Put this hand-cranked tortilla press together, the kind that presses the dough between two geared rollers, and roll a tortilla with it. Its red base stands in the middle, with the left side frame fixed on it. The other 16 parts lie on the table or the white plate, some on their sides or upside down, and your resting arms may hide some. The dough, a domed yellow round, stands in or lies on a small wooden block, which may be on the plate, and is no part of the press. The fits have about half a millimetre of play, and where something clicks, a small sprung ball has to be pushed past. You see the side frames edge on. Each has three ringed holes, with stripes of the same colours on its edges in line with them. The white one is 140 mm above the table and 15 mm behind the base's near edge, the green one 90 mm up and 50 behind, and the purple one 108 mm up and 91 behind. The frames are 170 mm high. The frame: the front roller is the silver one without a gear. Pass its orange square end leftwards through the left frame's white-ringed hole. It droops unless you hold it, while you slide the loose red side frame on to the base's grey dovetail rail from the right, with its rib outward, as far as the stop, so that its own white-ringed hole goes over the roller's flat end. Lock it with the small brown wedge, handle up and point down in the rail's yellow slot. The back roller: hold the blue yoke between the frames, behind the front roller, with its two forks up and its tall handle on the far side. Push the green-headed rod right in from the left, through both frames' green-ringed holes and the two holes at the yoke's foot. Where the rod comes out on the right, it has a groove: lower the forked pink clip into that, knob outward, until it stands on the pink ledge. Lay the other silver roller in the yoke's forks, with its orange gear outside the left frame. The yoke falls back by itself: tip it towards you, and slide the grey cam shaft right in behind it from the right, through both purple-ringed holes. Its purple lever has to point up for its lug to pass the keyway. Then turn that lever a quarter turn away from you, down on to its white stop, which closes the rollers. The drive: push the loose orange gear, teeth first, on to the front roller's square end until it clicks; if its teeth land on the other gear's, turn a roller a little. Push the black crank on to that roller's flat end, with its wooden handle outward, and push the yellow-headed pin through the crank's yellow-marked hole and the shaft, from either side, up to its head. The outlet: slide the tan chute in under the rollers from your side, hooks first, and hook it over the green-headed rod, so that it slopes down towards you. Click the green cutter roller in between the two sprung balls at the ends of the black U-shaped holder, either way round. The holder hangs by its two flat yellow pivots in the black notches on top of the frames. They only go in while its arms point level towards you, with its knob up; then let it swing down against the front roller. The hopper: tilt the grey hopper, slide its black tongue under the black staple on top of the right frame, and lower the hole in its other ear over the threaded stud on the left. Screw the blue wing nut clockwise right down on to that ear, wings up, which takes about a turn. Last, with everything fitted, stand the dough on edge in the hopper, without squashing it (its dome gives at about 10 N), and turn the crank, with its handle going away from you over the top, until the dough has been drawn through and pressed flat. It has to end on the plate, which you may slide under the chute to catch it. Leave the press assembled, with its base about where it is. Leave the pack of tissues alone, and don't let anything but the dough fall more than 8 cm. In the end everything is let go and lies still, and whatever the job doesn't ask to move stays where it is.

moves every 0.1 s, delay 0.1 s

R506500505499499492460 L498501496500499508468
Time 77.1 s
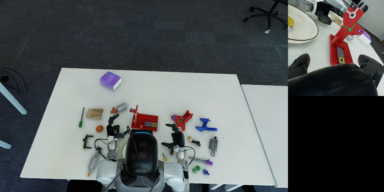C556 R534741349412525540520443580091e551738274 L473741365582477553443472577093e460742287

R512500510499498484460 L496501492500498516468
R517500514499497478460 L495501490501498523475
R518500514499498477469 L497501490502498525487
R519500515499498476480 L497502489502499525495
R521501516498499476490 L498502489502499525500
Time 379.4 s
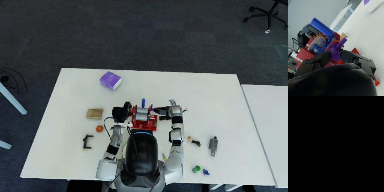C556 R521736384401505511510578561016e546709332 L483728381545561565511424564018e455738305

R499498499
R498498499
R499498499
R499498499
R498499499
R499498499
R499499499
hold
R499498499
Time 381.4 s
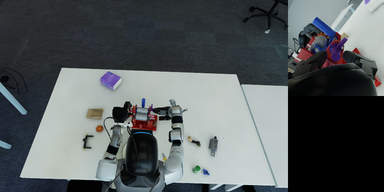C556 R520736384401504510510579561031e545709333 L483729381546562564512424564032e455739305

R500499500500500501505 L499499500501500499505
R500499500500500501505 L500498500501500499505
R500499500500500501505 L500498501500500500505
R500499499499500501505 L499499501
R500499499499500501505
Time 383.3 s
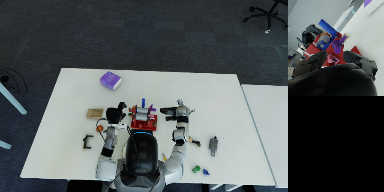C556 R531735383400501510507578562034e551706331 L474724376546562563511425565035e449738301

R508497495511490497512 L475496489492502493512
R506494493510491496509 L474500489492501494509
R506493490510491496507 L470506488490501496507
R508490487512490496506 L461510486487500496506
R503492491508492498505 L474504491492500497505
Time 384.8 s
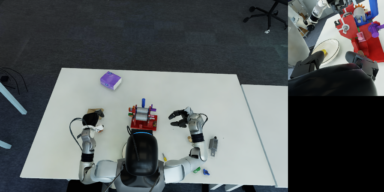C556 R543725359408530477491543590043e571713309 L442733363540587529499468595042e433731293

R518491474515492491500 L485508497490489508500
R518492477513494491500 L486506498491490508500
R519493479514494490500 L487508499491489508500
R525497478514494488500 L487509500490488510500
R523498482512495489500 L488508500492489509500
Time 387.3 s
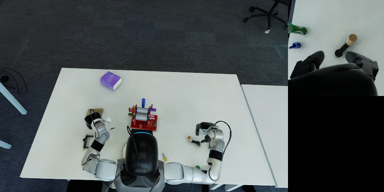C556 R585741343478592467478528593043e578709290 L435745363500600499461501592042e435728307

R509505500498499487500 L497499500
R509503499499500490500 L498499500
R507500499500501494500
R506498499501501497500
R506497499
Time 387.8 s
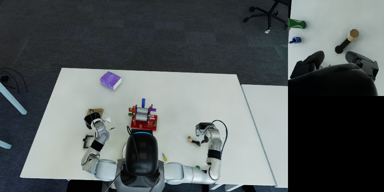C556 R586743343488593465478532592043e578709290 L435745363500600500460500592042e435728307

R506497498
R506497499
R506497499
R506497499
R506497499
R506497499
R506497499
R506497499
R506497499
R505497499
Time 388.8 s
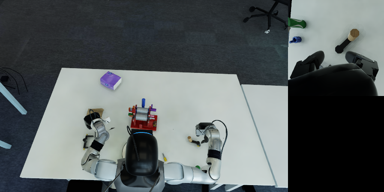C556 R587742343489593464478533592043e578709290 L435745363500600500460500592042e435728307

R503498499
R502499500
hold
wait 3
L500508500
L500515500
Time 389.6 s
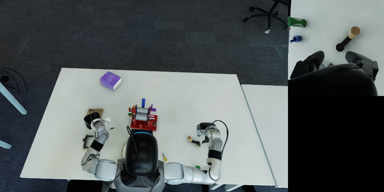C556 R587742343490593465480532592043e578709289 L435745363499600500460500591042e435728307

L500518501
L502515501
L502512501
L502511500
L502511500
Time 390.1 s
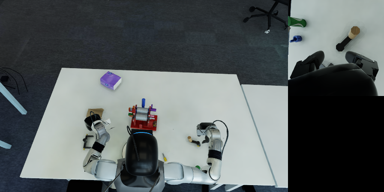C556 R587742343490593465480532592043e578709289 L434751364499600500459499591042e437730305

L503510500
L503510500
L503510500
L503507500
L502504500
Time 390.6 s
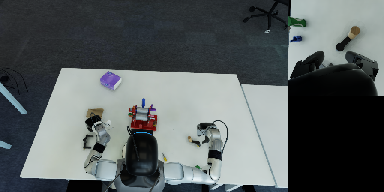C556 R587742343490593465480532592043e578709289 L434754364499600500459499591042e438731305

L502502500
L503502499
L502502499
L502502500
L503501500
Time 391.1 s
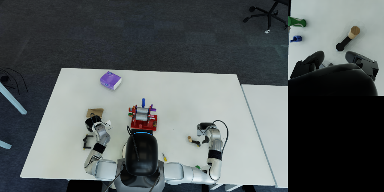C556 R587742343490593465480532592043e578709289 L434755363499600500459500591042e438731305

L503501500
L503501500
L503501500
L503501500
L503501500
L502501500
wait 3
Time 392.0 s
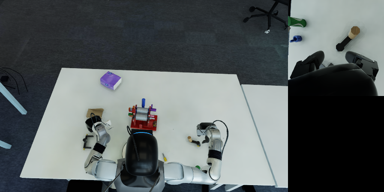C556 R587742343490593465480532592043e578709289 L435755363500600500460500591042e438731305

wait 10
L500500500500500500460
L500500500500500500460
L500500500500500500467
L500500500500500500483
L500500500500500500483
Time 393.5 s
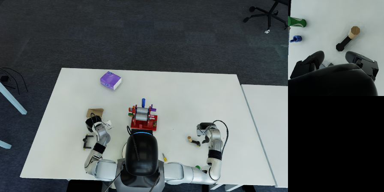C556 R587742343490593465480532592043e578709289 L435755363500600500460500591021e438731305

L500500500500500500483
L500495500
L500490500
L500480500
L499471501
L499466502
L499465501
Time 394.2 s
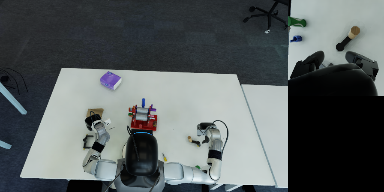C556 R587742343490593465480532592043e578709289 L435747363500600499460501592021e436729306

L499476501
L499488500
L498496500
L497496501
L497496501
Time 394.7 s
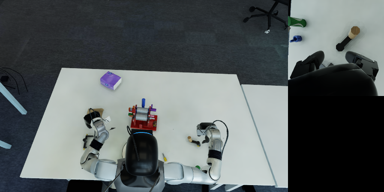C556 R587742343490593465480532592043e578709289 L436742363500600499461501592021e434726308

L497496501
L497496501
L497496501
L497496501
L497497501
L497497501
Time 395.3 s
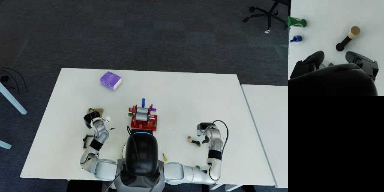C556 R587742343490593465480532592043e578709289 L435742363500600499460501592021e434726308

L497497501
L498497501
L498497501
L498498501
L498497501
L498497501
L498498501
L498498501
L498497501
L498498501
L498497501
L498497501
L498497501
L498497501
L498498501
L498498501
L498498501
L499499501
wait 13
L505498501503504494490
L510496503505507487490
L516495503507511482490
L517495504507511481490
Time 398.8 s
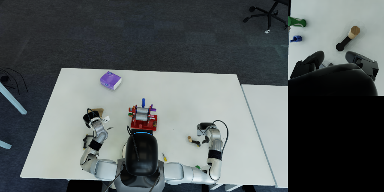C556 R587742343490593465480532592043e578709289 L437740365511599505465499594021e434727307

L517495504508512481490
L518495504508512481490
L517494504508512481490
L518494504508512481490
L518494503508512481490
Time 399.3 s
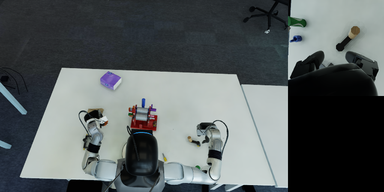C556 R587742343490593465480532592043e578709289 L443738367539591513478495597021e436730304

L518494503509512481490
L517494503509512481490
L518494502509512481490
L518494502509513481490
L519493502509513481490
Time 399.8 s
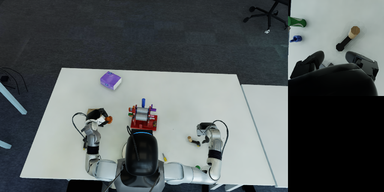C556 R587742343490593465480532592043e578709289 L450735369566573517491485598021e440733303

L518493502510513482490
L519492502510513482490
L519491502511513482490
L520491502511513481490
L519491502512513481490
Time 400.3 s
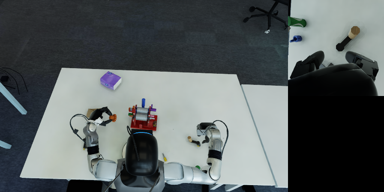C556 R587742343490593465480532592043e578709289 L456733370583553515499475597021e443735303

L520490502512513481490
L519490501512514481490
L519490500512514481490
L519491500512514481490
L519492500512513482490
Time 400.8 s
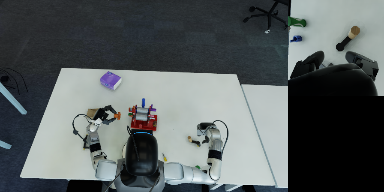C556 R587742343490593465480532592043e578709289 L463730372597525506506458591021e447735307

L514493499509509488490
L512494498508509489490
L512494497508509489490
L513494498509509488490
L509495497506506491490
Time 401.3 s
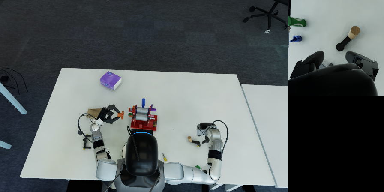C556 R587742343490593465480532592043e578709289 L467730372599510497507449585021e450734312

L509495498506506492490
L510495498507507491490
L511496498508508490490
L509497497507507491490
L506497497505505495490
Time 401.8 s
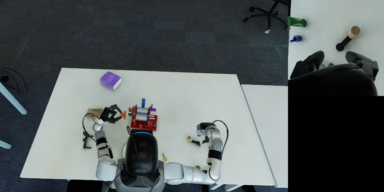C556 R587742343490593465480532592043e578709289 L470729372600500490508442581021e452733316

L503497498503502497490
L502496498502501499490
L502496499
L502496499502502499490
L503497499
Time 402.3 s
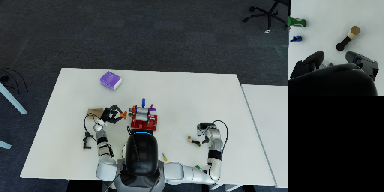C556 R587742343490593465480532592043e578709289 L471729372599498490507441581021e452732317

L502496498502502499490
L502495499503501499490
L502495499503501499490
L502496499
L502496499
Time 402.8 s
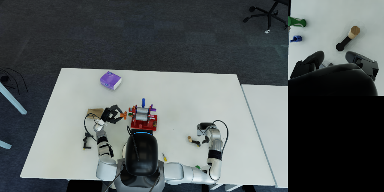C556 R587742343490593465480532592043e578709289 L471729372599498489508441581021e452732317

L502495499
L502496499
L502497499
L502497499
L502497499
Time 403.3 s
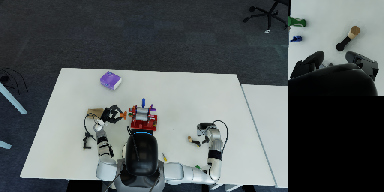C556 R587742343490593465480532592043e578709289 L470729372599498489507440580021e452732317

L502497499
L502498499
L502498499
L502498499
L502497499
L503497499
L502497499
L502497499
L502498499
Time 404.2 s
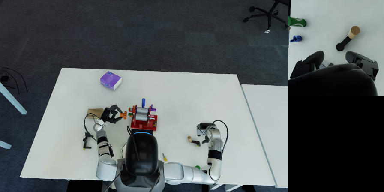C556 R587742343490593465480532592043e578709289 L470729372599498489507441580021e452732317

L502498499
L502498499
L503498499
L502498499
L502498499
L502498499
L502498499
L502498499
L502499499
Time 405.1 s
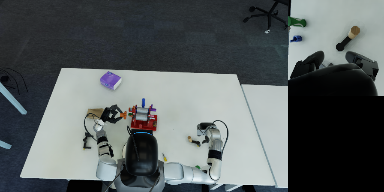C556 R587742343490593465480532592043e578709289 L470728372599498489507440580021e452732317

L502499499
hold
hold
hold
hold
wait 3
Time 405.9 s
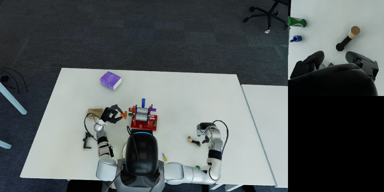C556 R587742343490593465480532592043e578709289 L471728372599498489508440579021e453732317

hold
L503500500
L506500500500500501490
L508500499
L509501499500500504490
L508502499500500503490
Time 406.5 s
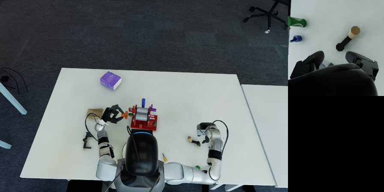C556 R587742343490593465480532592043e578709289 L473728372599497489507439579021e453733316

L506502500
L505501499
L505501498
L505500499
L505500500
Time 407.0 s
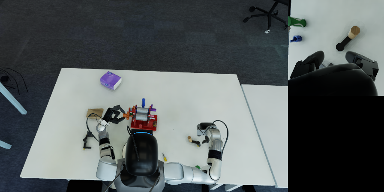C556 R587742343490593465480532592043e578709289 L475728371599499489508439579021e455734315

L505501500
L505501500
L505501500
L505502500
L504502500
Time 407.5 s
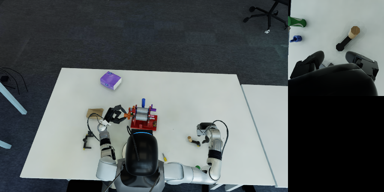C556 R587742343490593465480532592043e578709289 L476728371599499490508440579021e455734315

L503501500
hold
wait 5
L501500499497501501490
L502500499494501501490
L502500499492500501490
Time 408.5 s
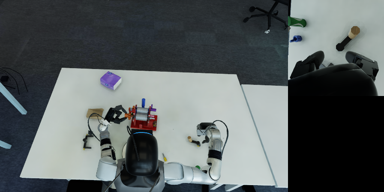C556 R587742343490593465480532592043e578709289 L477728371599500489509442581021e456735314

L502500500491500501490
L503500500494500501490
L504501500497500500490
L504501499
L503502499
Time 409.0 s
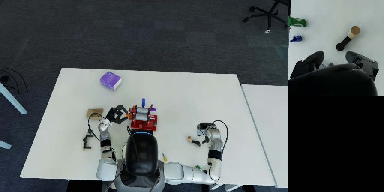C556 R587742343490593465480532592043e578709289 L479728371599500488510448585021e456736312

L502501499
L502501499
L502500499
L503500499
L503500499
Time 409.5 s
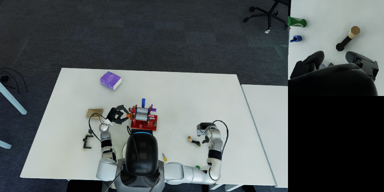C556 R587742343490593465480532592043e578709289 L480728371599500489509448585021e457736311

L503500500
L503501500
L503502500
L503501500
L501501499
